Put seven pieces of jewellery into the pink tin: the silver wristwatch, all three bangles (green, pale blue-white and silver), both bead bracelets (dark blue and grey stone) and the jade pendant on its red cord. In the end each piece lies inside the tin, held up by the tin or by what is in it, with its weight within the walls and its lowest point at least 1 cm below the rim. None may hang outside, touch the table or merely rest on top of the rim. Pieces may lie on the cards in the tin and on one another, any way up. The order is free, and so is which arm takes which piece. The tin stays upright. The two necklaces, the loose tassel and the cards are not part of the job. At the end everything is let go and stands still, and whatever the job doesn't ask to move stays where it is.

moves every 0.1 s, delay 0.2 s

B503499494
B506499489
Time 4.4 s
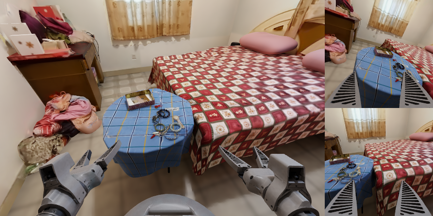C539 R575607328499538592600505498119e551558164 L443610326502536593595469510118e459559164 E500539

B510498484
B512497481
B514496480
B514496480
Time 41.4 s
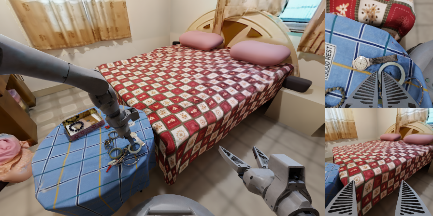C538 R574608328500538592600505498119e550559164 L453653362513599509558500419007e415503307 E500539

L500483499
L501488499
L502495499
L502499498
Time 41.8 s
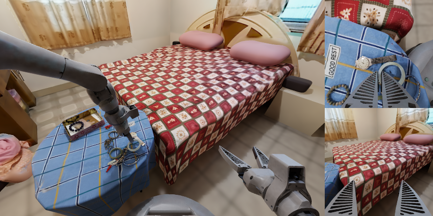C538 R574608328500538592600505498119e550559164 L453648363512599510558501419007e415500306 E500539

L502500497
hold
hold
hold
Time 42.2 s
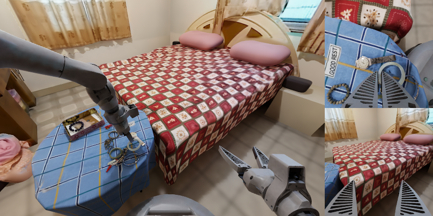C538 R574608328500538592600505498119e550559164 L453648362513599509558500419007e414500306 E500539

hold
L500490500500499500505
L500480500500498500500
L498467504502496499500
L495458506502494499500
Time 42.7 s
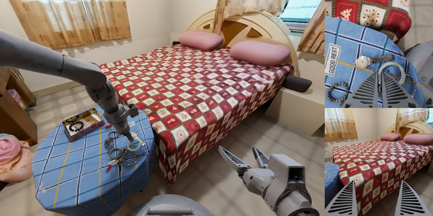C538 R574608328500538592600505498119e550559164 L453645361513599508559499420007e413497304 E500539

L481466514503493498500
L469477522503492498500
L451491528503488498500
L441497535504486498500
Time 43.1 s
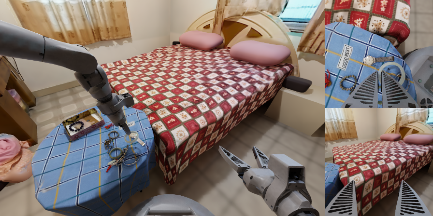C538 R574608328500538592600505498119e550559164 L448632365515598512567499426007e408493298 E500539

L436500537505484497500
L436501537505483497500
L435503534505482497500
L434504534505482498500
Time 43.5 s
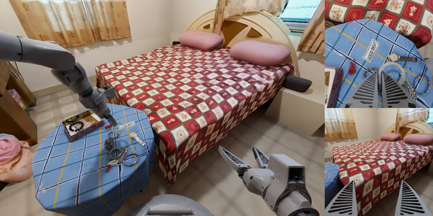C538 R574608328500538592600505498119e550559164 L425630378516597521581500442007e403496295 E500539

L434504533505483498500
L437504533505483498500
L439503533505485498500
L440504531504486499500
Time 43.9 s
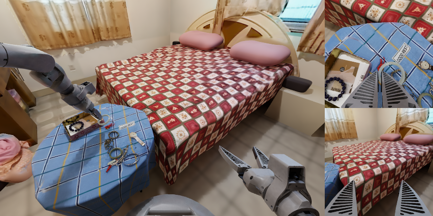C538 R574608328500538592600505498119e550559164 L399631392512594532593500463007e401502297 E500539

L452512525503489500500
L464521519502492500500
L480534510501494500500
L491544503501495501500
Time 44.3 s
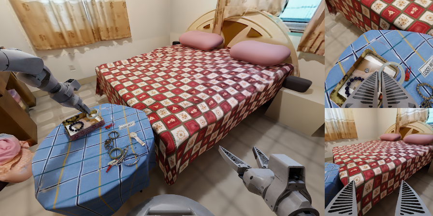C538 R574608328500538592600505498119e550559164 L379633403509592538598500479007e405511303 E500539

L497539499
L498529498
L499519500
L500514500
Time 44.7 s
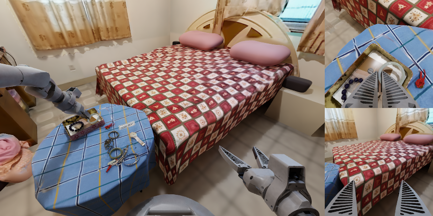C538 R574608328500538592600505498119e550559164 L377646404506592540599501483007e408521307 E500539

L501509501
L501506501
L501504501500500500514
L500503501500500500514
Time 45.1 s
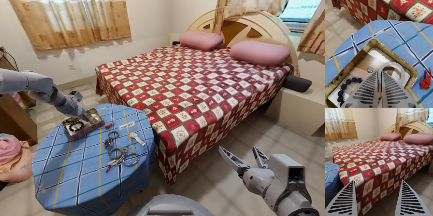C538 R574608328500538592600505498119e550559164 L377650403506592539599501483007e409524308 E500539

L500502501501500500510
hold
Le502501502
L500499502e504501503
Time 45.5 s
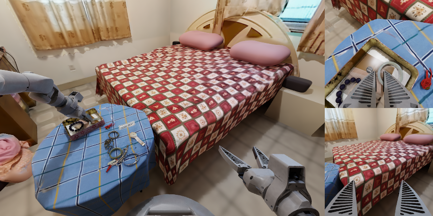C538 R574608328500538592600505498119e550559164 L377651403506592540599500484020e409525308 E500539

L501497504
hold
L499502499
L499502499
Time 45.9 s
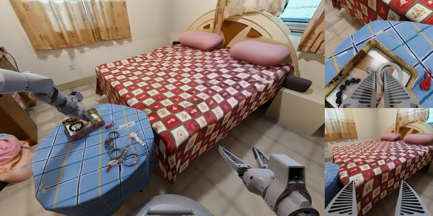C538 R574608328500538592600505498119e550559164 L378650404506591540599500484020e410524308 E500539

L499502499
hold
hold
hold
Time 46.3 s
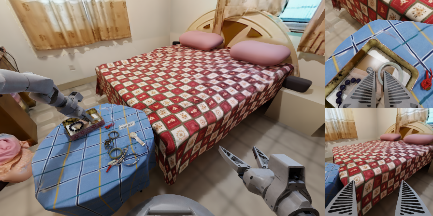C538 R574608328500538592600505498119e550559164 L377651404506591540599501483020e410524308 E500539

hold
L500491500
L500482500
L506471496499498500500
L512464492498497501500
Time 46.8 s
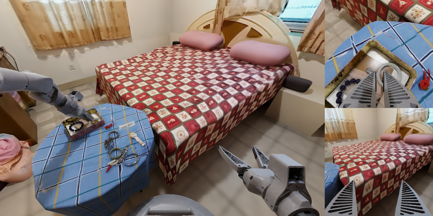C538 R574608328500538592600505498119e550559164 L378647404507591540599500483020e408520307 E500539

L531467488497496500539
L544476483497494500539
L558486478496493499521
L564493475495492499500
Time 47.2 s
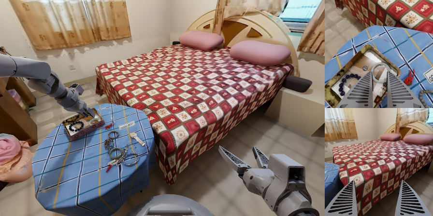C538 R574608328500538592600505498119e550559164 L389636399503593537600501490055e404508301 E500539

L567498473494491500500
L567499472494490500500
L566499474494490500500
L566499475494491500500
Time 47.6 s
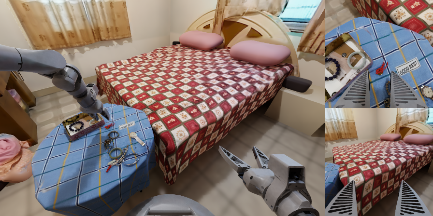C538 R574608328500538592600505498119e550559164 L415635387499596530600499506057e403502299 E500539

L567501476495492500500
L566504475495492500500
L555512477496494500500
L545519481497496500500
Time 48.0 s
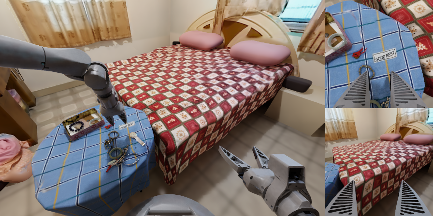C538 R574608328500538592600505498119e550559164 L442634377496598522598499520057e409500302 E500539

L525523487497497500500
L511523493
L502514497
L501506499
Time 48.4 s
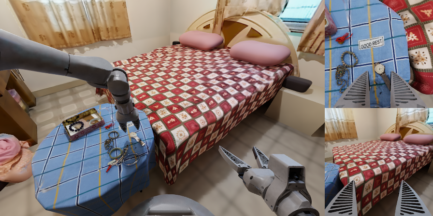C538 R574608328500538592600505498119e550559164 L454641372495598518597500525057e415502307 E500539

L500502501
hold
hold
hold
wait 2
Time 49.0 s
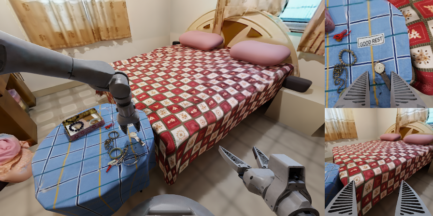C538 R574608328500538592600505498119e550559164 L454643372496598518597500525057e416504308 E500539

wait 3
L498508505
L496516510500499500500
L497520506
L499519501
L500515499
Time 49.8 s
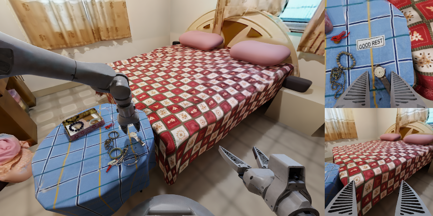C538 R574608328500538592600505498119e550559164 L453647375495598519597500525057e417506310 E500539

L499513499
L499510499500499500494
L498508499500499500494
L498505499500500500488
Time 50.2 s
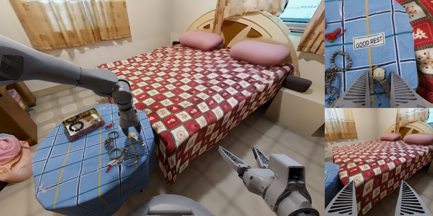C538 R574608328500538592600505498119e550559164 L453652375496598519597499526055e419509311 E500539

L498503499499500501488
L497502499499500501488
L498502497499500500488e497503500
L499502496499499500488e496503499
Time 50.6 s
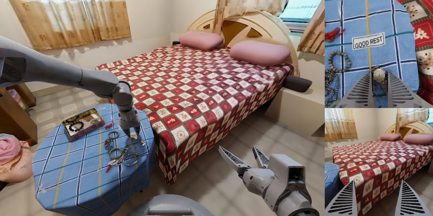C538 R574608328500538592600505498119e550559164 L453653376495598519597500525038e419510311 E500539

L498502496499499500488
L499502497500500500494
L499502497500500500494
L499498498499500500494
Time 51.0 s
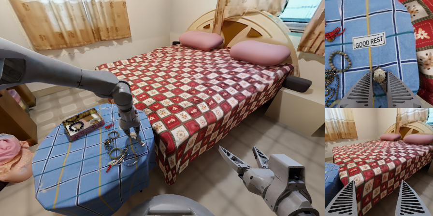C538 R574608328500538592600505498119e550559164 L453653376496598519597499526037e418510311 E500539

L499495498499500500504
L500488498
L500482499
L501487500
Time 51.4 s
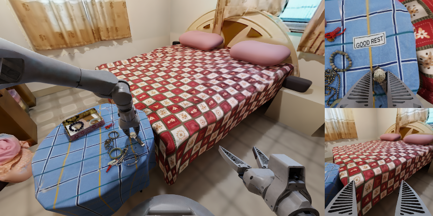C538 R574608328500538592600505498119e550559164 L453651375495598518597500526037e418510311 E500539

L501494500
L501498499
L501498499
hold
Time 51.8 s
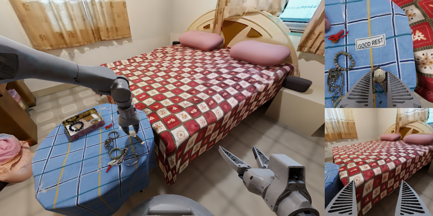C538 R574608328500538592600505498119e550559164 L453648375495598518597500526037e417508310 E500539

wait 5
L500490500
L500481500501499501500
L500465502502497501500
L499454503502496500500
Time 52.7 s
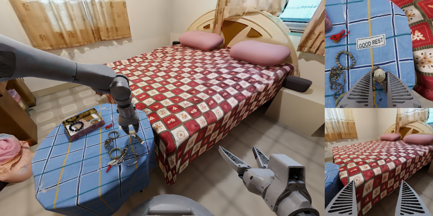C538 R574608328500538592600505498119e550559164 L453644374495598518597500526037e416505308 E500539

L489457507503496500500
L478466509503496501500
L460482511503495501500e487488486
L445494513503494501500e485494487
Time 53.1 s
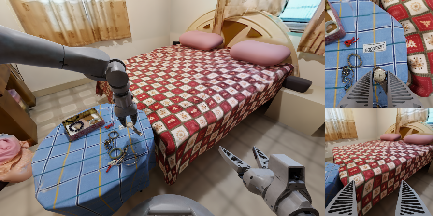C538 R574608328500538592600505498119e550559164 L449628376493598521595500531037e411498303 E500539

L436496519504493501500
L432497520504492502500
L429500519504491502500
L430500518505490502500
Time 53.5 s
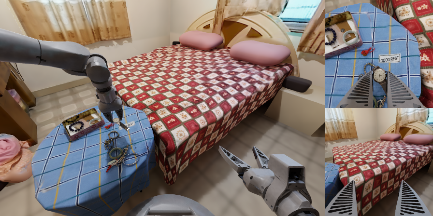C538 R574608328500538592600505498119e550559164 L426627381489597524592500540037e405497298 E500539

L428501517505490502500
L429501517504491503500
L428502516503491503500e499508503
L429504515503491503500
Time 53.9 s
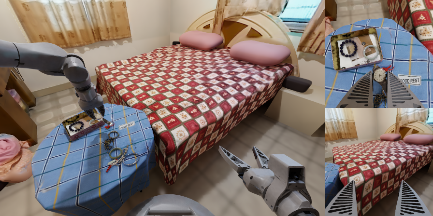C538 R574608328500538592600505498119e550559164 L399626389484594528586499552037e401500296 E500539

L430503515503492503500
L432504513502494503500
L444511510501495503500
L457518508501496503500
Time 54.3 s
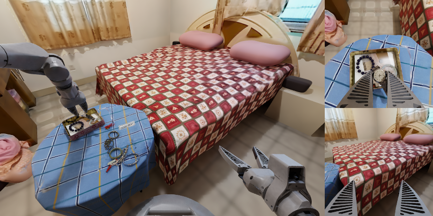C538 R574608328500538592600505498119e550559164 L372626395478593531579499561037e402505299 E500539

L476531504500497502500
L488540500500498502500
L497537499e501524506
L498528499e500520503
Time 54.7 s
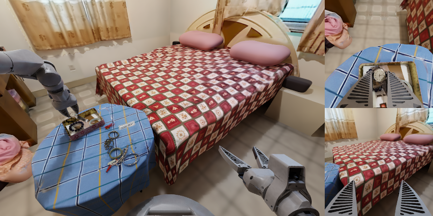C538 R574608328500538592600505498119e550559164 L361636398474592531576500565037e406513304 E500539

L494521495
L495515497
L497508501
L497506501
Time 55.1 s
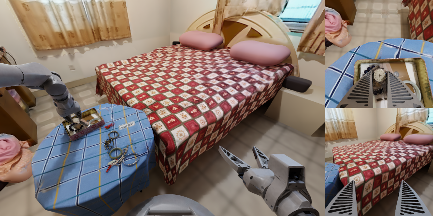C538 R574608328500538592600505498119e550559164 L361644397474592530576500565037e406519305 E500539

L498503501500500501514
L498502501500500501514
L498502501500500501510
L497502500
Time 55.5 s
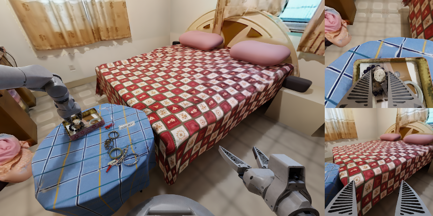C538 R574608328500538592600505498119e550559164 L361645398474592530576500565048e407520306 E500539

L497501500
L497501500
L498501500
L498501500
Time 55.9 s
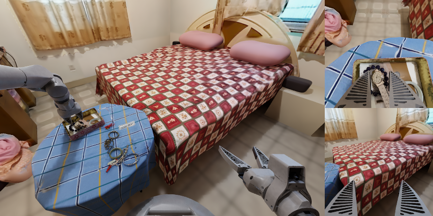C538 R574608328500538592600505498119e550559164 L361645398474592530576500565049e407520306 E500539

hold
hold
hold
hold
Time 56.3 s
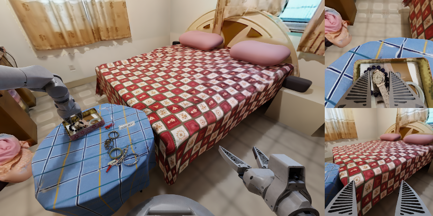C538 R574608328500538592600505498119e550559164 L360645397473591530576500565049e406519305 E500539

L501491500
L503482499
L519476493499502499500
L534476486499504498500
L551483480497507496494
L561490476495510495494
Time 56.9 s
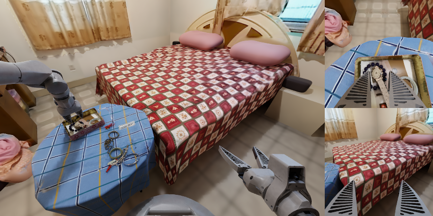C538 R574608328500538592600505498119e550559164 L368639394475592529578501563049e403513301 E500539

L566495474493512494488
L568497472492513494488
L568499471492513494489
L568500471492513495500
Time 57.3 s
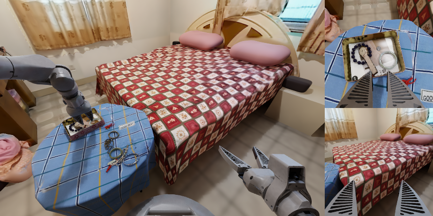C538 R574608328500538592600505498119e550559164 L392636384485596524587501550032e399506296 E500539

L558506475493511496500
L551512480495509497500
L531517486496505498500
L515520492497503499500
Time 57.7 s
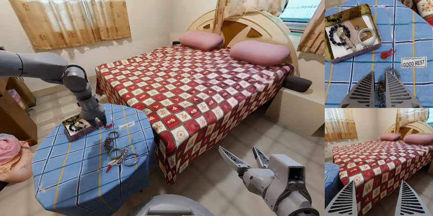C538 R574608328500538592600505498119e550559164 L415638374494598517593500536028e400504296 E500539

L506513497
L503505499
hold
hold
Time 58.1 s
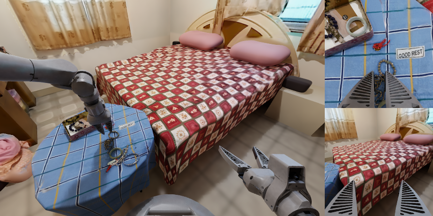C538 R574608328500538592600505498119e550559164 L418643372495599514594500533028e402506299 E500539

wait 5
L497506505
L494513510
L495520507500501500500
L497523502
L499518499
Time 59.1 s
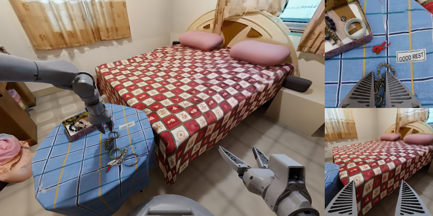C538 R574608328500538592600505498119e550559164 L417647376495599515594499533028e404508301 E500539

L499513499
L500509500500501500495
L500506500500501500495
L499503500499500500495
